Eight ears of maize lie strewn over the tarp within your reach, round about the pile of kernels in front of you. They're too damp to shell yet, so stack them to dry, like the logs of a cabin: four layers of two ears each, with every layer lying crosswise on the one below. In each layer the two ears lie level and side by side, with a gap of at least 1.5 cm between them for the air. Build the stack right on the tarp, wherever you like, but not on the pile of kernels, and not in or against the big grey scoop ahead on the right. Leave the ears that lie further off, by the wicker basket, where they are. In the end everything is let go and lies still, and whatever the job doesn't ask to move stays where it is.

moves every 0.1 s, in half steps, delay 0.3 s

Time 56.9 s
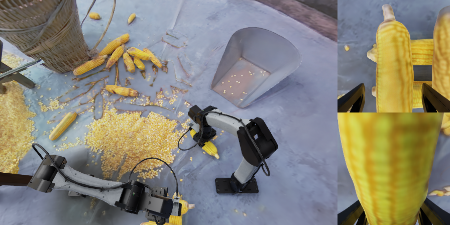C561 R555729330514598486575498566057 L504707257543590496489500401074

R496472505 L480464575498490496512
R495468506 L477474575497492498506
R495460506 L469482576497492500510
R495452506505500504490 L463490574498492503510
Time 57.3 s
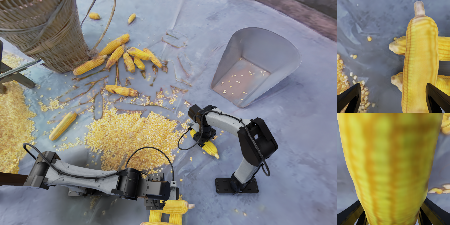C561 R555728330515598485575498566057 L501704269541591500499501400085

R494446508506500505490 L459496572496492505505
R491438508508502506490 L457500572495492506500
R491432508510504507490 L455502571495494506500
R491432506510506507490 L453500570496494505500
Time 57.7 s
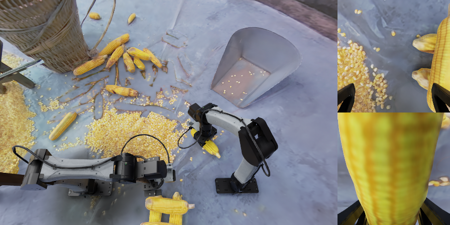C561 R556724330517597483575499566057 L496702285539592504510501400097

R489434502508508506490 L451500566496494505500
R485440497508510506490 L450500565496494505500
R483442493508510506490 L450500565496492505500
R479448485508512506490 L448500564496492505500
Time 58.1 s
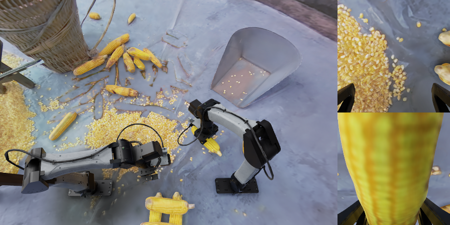C561 R555717330516597484576498565057 L490703297534594506518500402097

R474452478508512506490 L448500561496492505500
R472456474508512506490 L448498561496492505500
R468460469508514506490 L446498560495492504500
R466464465507516508490 L448498561495492504500
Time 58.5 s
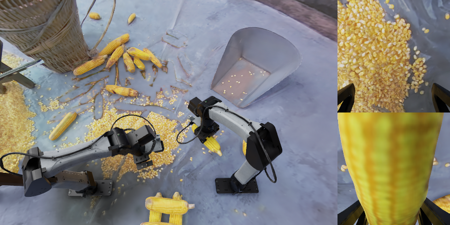C561 R554710328517597484579497562057 L481704311529595509528500404097

R464466461507518508490 L451496560495492504500
R464468458505518506490 L451494560495492504500
R463470456504520508490 L451490560496492502500
R463470456504520508490 L449490559497492500500
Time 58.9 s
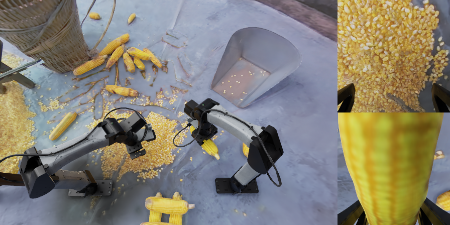C561 R550708324517597485581495559057 L472705320524597509536500407097

R463470453504522508490 L446490557497492500500
R462470450502522507490 L441490556496492502500
R461472452502522507490 L442490555497490500500
R460470450504524508490 L439490552499490502500
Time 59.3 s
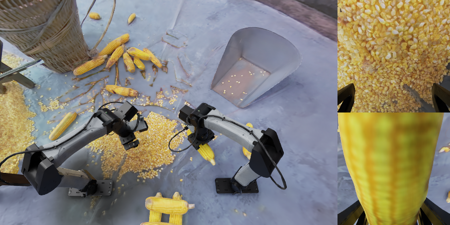C561 R545706317516598486585494553057 L460706331518598508546499411097

R459470448504524508490 L434492549499490502500
R460468446504524508490 L433492547498490503500
R462468444502526507490 L430492545498490503500
R462468444502528507490 L426492543498490503500
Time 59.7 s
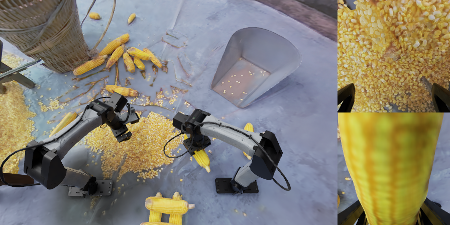C561 R540705311516598486588493547057 L450707339514599507553499415097

R460470443502528507490 L423492540498490503500
R458472442501528506490 L422492539496490505500
R458472439501528506490 L418494537498490506500
R459476440499528504490 L420494535498490506500
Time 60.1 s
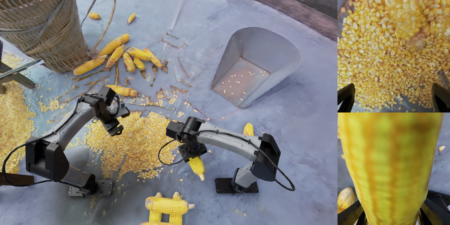C561 R534703302515598487591492540057 L438708345511599505561498421097

R459482438499528502490 L416494530498490506500
R457486436497530500490 L414494529496490505500
R457488436497530500490 L412494525496490505500
R457490434497530500490 L412494522496490505500
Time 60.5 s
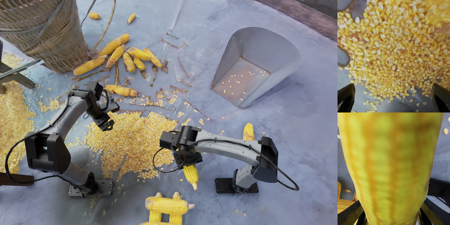C561 R527700294512599488595493531057 L424708350507600503568498427097

R454490434497530500490 L411494519496490505500
R453490433497530500490 L411494519496490505500
R453490433497530500490 L411496516496490505500
R452490430497530500490 L411496514496490505500
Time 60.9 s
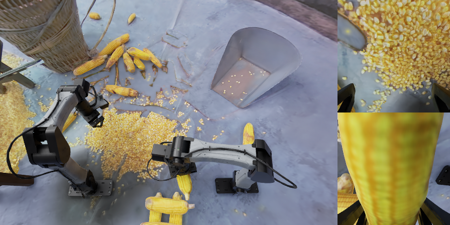C561 R520700283511599487598491519057 L408709354503600500576497435097

R451492429497530500490 L410496511496490505500
R452492427497530500490 L408496510496490505500
R452492427496530502490 L408496510496490505500
R453490426496528502490 L408498507495490504500
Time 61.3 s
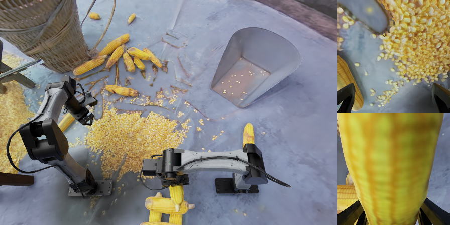C561 R512700273511599487599490508057 L394710356501600497581498441097

R451490424497526500490 L409498505495490504500
R451490424497522500490 L410500504496490502500
R459492430496520499490 L419498502498492503500
R473492445496518499490 L436498503498494503500
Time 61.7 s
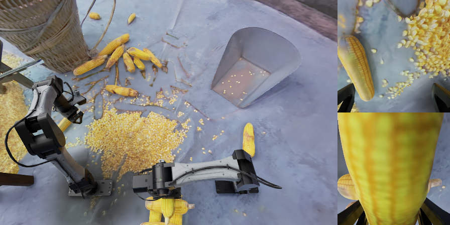C561 R505700264509599486600491499057 L381710357499600494585498448097

R477492453496514499490 L449500502
R481490459496510499490 L456504502499498502500
R481492461496506499490 L461506499
R486492465 L466506500
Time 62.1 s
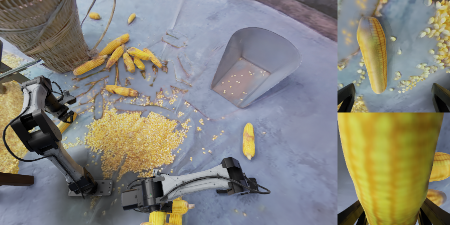C561 R498701254508599486599491491057 L369711357498600492588498453097

R488492469 L469502502500498500500
R491492471 L473500503
R493492472 L473502503
R494492471 L474502501
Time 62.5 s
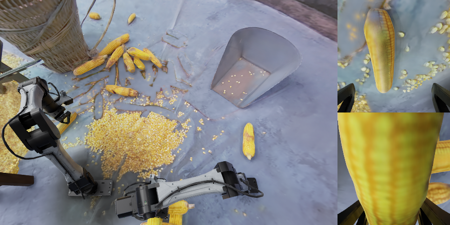C561 R495701250508599486599491489057 L364713357498600491589498454097

R494492471 L473502500500500500500
R496492475 L477500501
R499492482 L483498503
R501490486 L488496503
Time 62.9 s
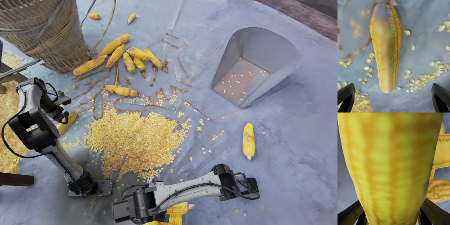C561 R493701248508599486599491488057 L362714357497599490589498455097

R502490487 L490494503
R502490487 L490496503
R503492485 L493498500
R502492487 L496500499
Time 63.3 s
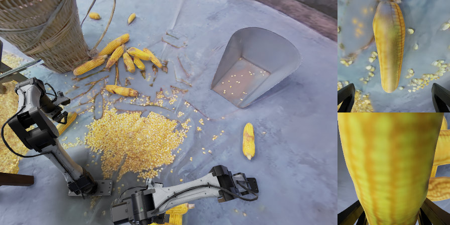C561 R492701247508599486599491488057 L360714357497599490589498455097

R502496491
R501496496
hold
hold
